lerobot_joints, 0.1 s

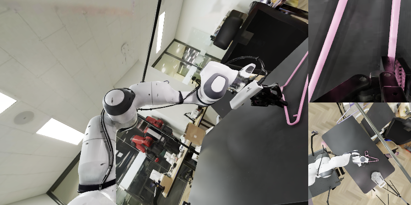R joints -9 52 -12 -97 19 148 -27, 615 -238 19, 1 0 -100, 13 99 0, 6. Camera 24 -481 378, 68 71 19, 47 -23 -85
{"j1.pos": -9.3, "j2.pos": 51.6, "j3.pos": -12.4, "j4.pos": -97.3, "j5.pos": 19.3, "j6.pos": 147.5, "j7.pos": -26.9, "grip.pos": 8}

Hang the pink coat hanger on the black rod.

{"j1.pos": -8.2, "j2.pos": 42.7, "j3.pos": -13.8, "j4.pos": -101.6, "j5.pos": 18.0, "j6.pos": 142.2, "j7.pos": -26.5, "grip.pos": 0}
